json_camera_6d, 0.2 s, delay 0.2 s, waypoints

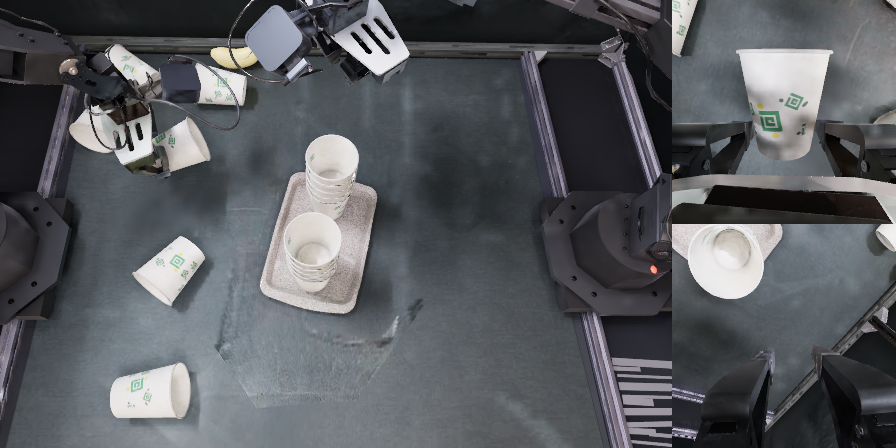R 9 -191 581, -10 28 95, -61 -78 17, 28. L -273 -105 724, 17 33 93, 38 85 -37, 56. Camera 711, 5 -40 -92
{"right": {"position": [0.009, -0.191, 0.581], "rotation": [-0.789, 0.562, -0.247, -0.607, -0.777, 0.170], "gripper": 0.028}, "left": {"position": [-0.273, -0.105, 0.724], "rotation": [0.911, -0.413, -0.022, 0.375, 0.848, -0.373], "gripper": 0.056}}

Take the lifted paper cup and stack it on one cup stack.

{"right": {"position": [-0.001, -0.240, 0.570], "rotation": [-0.785, 0.406, -0.468, -0.530, -0.831, 0.168], "gripper": 0.029}, "left": {"position": [-0.221, -0.148, 0.709], "rotation": [0.864, -0.428, -0.267, 0.301, 0.862, -0.407], "gripper": 0.045}}
